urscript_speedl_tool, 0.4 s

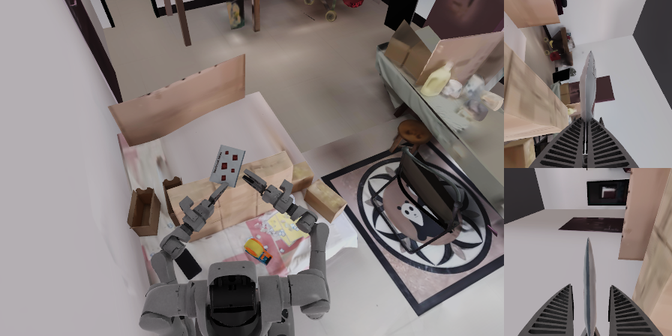R -36 1081 713, -79 -20 58, -13 98 17, 56. L -127 1080 661, 59 -4 80, 14 -98 -16, 3. Camera 1602, -1 82 57, 100 1 0

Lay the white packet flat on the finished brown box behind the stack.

speedl(in_tool([0.000, 0.002, -0.001, 0.00, 0.00, 0.00]), a=5) # right
rq_move(135) # right
speedl(in_tool([-0.001, 0.000, 0.000, 0.01, -0.01, 0.00]), a=5) # left
rq_move(255) # left
